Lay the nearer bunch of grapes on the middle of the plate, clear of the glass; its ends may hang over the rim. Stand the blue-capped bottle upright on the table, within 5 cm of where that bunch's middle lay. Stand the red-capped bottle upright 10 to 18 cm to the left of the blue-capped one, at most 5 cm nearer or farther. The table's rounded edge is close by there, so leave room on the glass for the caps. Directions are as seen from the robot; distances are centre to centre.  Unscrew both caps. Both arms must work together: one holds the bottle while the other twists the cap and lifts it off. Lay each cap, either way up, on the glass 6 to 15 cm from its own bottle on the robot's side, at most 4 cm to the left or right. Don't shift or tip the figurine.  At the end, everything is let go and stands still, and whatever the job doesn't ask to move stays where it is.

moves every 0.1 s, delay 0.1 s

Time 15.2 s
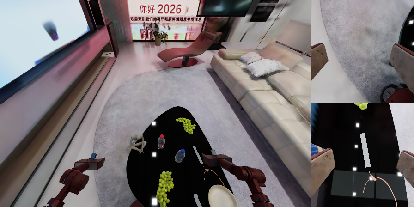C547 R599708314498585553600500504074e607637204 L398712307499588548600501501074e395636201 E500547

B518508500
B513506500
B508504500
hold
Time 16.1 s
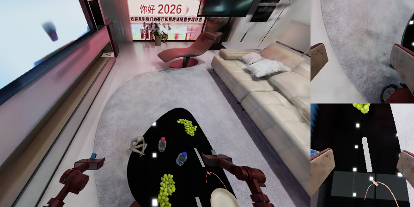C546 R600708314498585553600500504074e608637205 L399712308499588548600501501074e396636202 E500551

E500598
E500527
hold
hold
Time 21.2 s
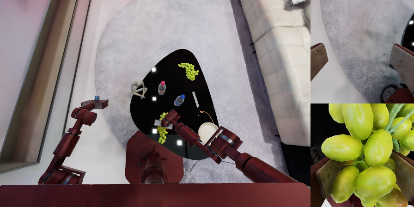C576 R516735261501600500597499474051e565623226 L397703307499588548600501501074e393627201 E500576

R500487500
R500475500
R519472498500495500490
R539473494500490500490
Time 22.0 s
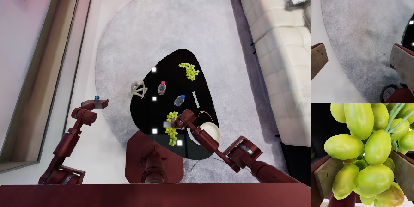C576 R535715258501600500600499492043e590629216 L397703307499588548600501501074e393627201 E500576

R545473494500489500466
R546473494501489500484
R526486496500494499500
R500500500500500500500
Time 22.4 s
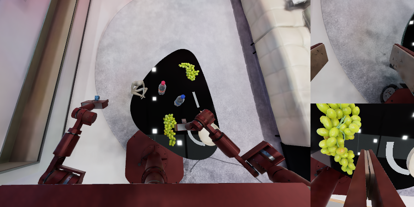C576 R550705251501600500600499507000e604629207 L394703304499588548600501500074e390627198 E500576

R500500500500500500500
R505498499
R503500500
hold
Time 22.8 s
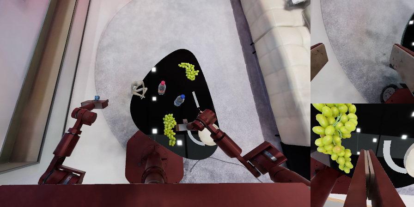C576 R553704256501600499600499508000e609628212 L397703307499588548600501501074e393627201 E500576

hold
R500500500500500500540
R500500500500500500540
R500500500500500500540
R500500500500500500534
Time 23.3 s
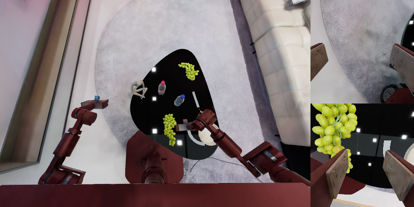C576 R553704256501600499600499508049e609628212 L397703307499588548600501501074e393627201 E500576

R500500500500500500517
hold
hold
hold
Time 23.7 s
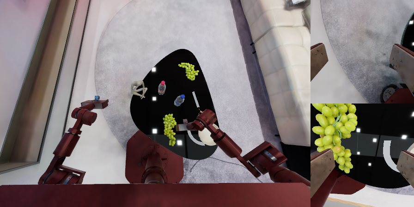C576 R553704256501600499600499508074e608629212 L397703307499588548600501501074e393627201 E500576

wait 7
R494504500e495501502
R479514501500502501500e483502506
R462523502499503501500e469503511
R453528500499502500500e460502515
R450526500501502501500e459500514
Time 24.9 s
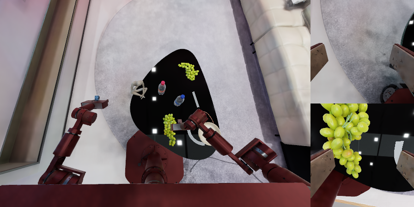C576 R543712256501600498600499505074e600629215 L397703307499588548600501501074e393627201 E500576

R458520500e465498511
R475512500e477498507
R490504499e490499503
R498500500
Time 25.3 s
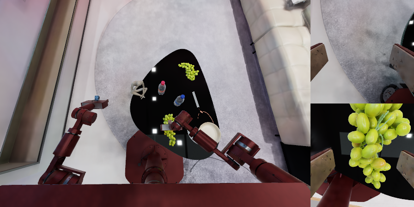C576 R528719255500600499600500504074e587629219 L397703307499588548600501501074e393627201 E500576

hold
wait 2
R501506500
R502512500500500499500
R502513500
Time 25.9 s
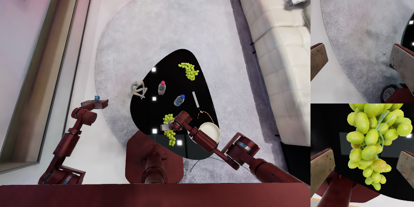C576 R529721255500600499600500504074e587629219 L397703307499588548600501501074e393627201 E500576

R502512500501501500500
R501512500
R500513500
R500513500
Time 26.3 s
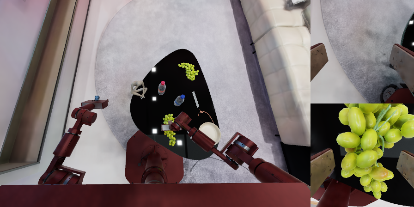C576 R530727255501600500600499503074e586629219 L397703307499588548600501501074e393627201 E500576

R499513500
R499513501
R500513501
R500509500
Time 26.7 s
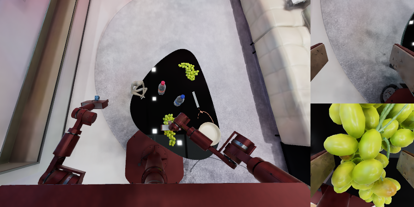C576 R530733256501600500600499502074e584628220 L397703307499588548600501501074e393627201 E500576

R499505500
R499502500500499500460
R500500500500499500460
R500500500500500500460
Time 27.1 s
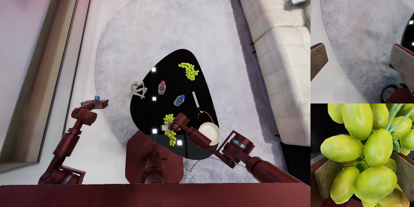C576 R530735255501600500600499503052e582628221 L397703307499588548600501501074e393627201 E500576

R500500500500500500460
R500500501500500500460
R500500501500500500460
R499487500
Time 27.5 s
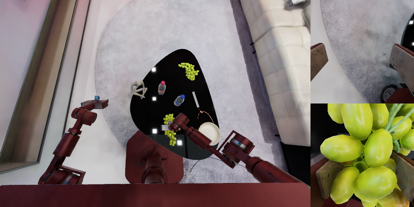C576 R530735256501600500600499503051e583628221 L397703307499588548600501501074e393627201 E500576

R500475500
R521473498500493499490
R540472495500487499490
R547473494499486500490
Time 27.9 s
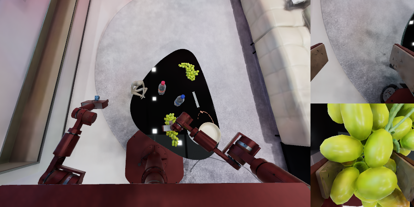C576 R534725255501600500599499511051e591629219 L397703307499588548600501501074e393627201 E500576

R549473495500486500490
R549473495500486499490
R547472495500485499490
R529485497500492499490
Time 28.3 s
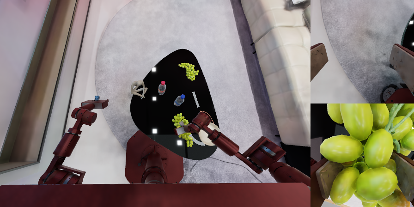C576 R554712253501600500594499533051e612628215 L397703307499588548600501501074e393627201 E500576

R510498499
hold
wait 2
R510505499e508498497
R538518493498499501490e529491489
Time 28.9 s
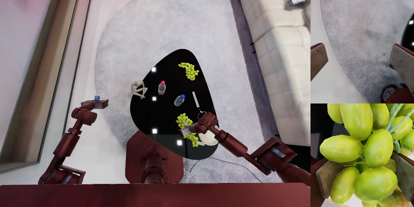C576 R559710252501600500593499537051e621626214 L397703307499588548600501501074e393627201 E500576

R572529487497499502490e552481480
R598528485e564470474
R610520487e563463473
R598509491502502498490e552463477
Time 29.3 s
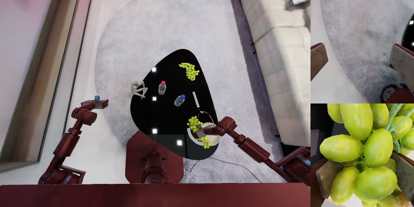C576 R591720247499600497592502539051e639618207 L397703307499588548600501501074e393627201 E500576

R566502495503502498490e532474486
R526500498e512489495
R505500500
hold
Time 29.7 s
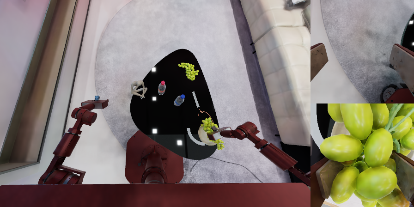C576 R614722245501600499593499537051e652608201 L397703307499588548600501501074e393627201 E500576

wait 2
R501506501
R501512501
R500509501
R499506500
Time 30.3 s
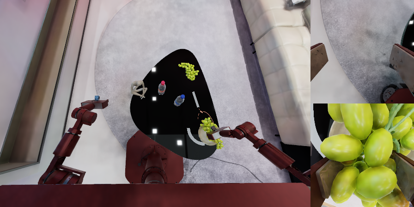C576 R614725246501600500593499537051e651609201 L397703307499588548600501501074e393627201 E500576

R499507500
R500505500
R500502501
R500501500500500499524
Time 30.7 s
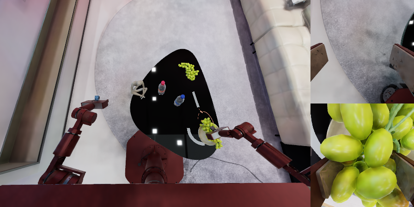C576 R614727246501600500593500537051e650610202 L397703307499588548600501501074e393627201 E500576

R499501500500500500524
R499500500499500500513
hold
hold
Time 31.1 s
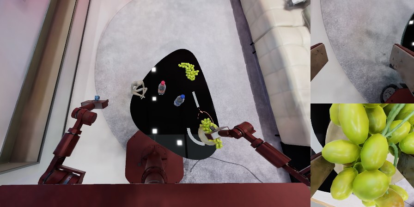C576 R614727246501600499593499537074e650610202 L397703307499588548600501501074e393627201 E500576

hold
R500476500
R500452500
R490459513501494500500
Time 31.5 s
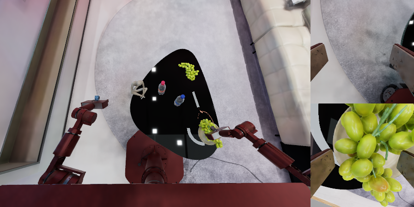C576 R613720245500600499593500538074e651609202 L397703307499588548600501501074e393627201 E500576

R480472525500489500500
R474475529500487500500
R474474530500487500500
R474475530500488500500
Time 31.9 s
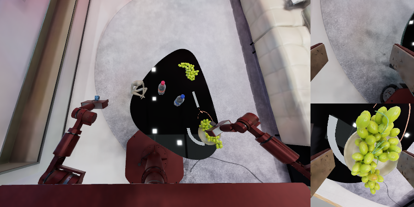C576 R605707255501600499586499551074e652609209 L397703307499588548600501501074e393627201 E500576

R474475530500487500500
R474475530500487500500
R474475530500488500500
R474474530500487500500
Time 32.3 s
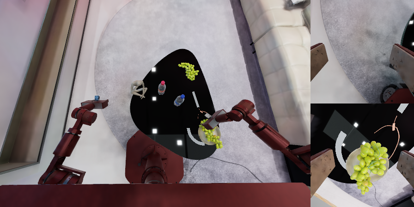C576 R594696268501600499575500566074e646612223 L397703307499588548600501501074e393627201 E500576

R474474530501487500500
R474475530501488500500
R474475529500487500500
R484485517500492500500e481505516
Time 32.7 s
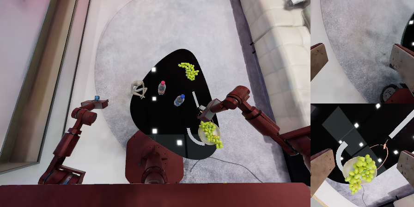C576 R583685281501600500560500580074e639614236 L397703307499588548600501501074e393627201 E500576

R496496505e491505499
hold
hold
hold
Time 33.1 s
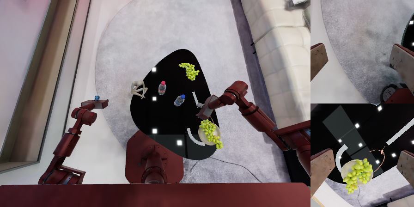C576 R579683283501600499556500583074e634615240 L397703307499588548600501501074e393627201 E500576

R497500508501501500500e494502503
R488499530504502500500e478507510
R477498550505502500500e459511517
R468498558505502501500e443511521
R462500553503501501500e435508521
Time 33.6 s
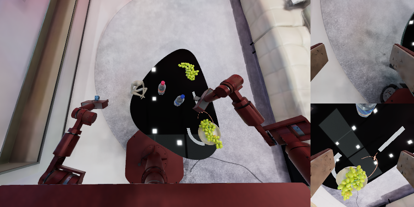C576 R573683299501600505558495581074e622618245 L397703307499588548600501501074e393627201 E500576

R458503538499500501500e432503518
R459506520496499500500e436499514
R464506506494498500500e447496509
R475503500496497500500e467496505
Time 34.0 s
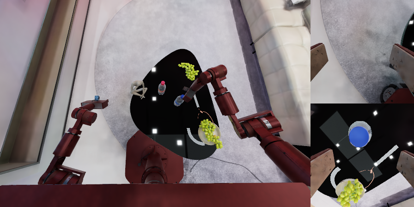C576 R557685312501600502558498582074e597620251 L397703307499588548600501501074e393627201 E500576

R488501500e488498502
R498500500
hold
hold
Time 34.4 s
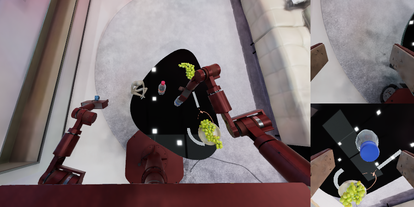C576 R552686312501600499556500583074e590619252 L397703307499588548600501501074e393627201 E500576

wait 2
R502505502500500500489
R503511503500500500489
R503512504
R501512502500500500487
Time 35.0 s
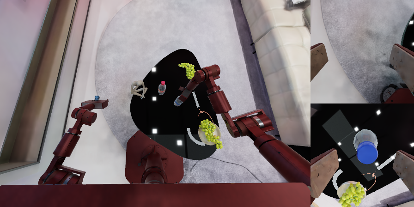C576 R553689313501600499557500582064e589619252 L397703307499588548600501501074e393627201 E500576

R500513500500500500488e491501495
R500509500e490501495
R500505500500500500491
R500504500500500500491
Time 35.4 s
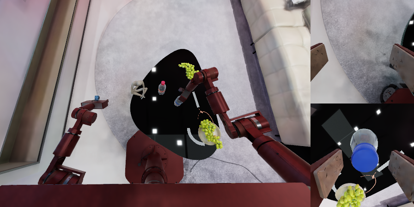C576 R554693313501600499556500583050e588619251 L397703307499588548600501501074e393627201 E500576

R500502500500500500460
R500500500500500500460
R500499500500500500472
R500500500500500500472
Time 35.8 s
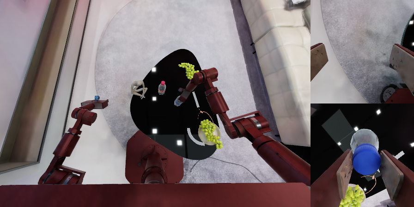C576 R554694313501600499557500582029e587619251 L397703307499588548600501501074e393627201 E500576

R500500500500500500472
R500488500
R500478500
R492475486500492500490
R483475472500484500490e493508482
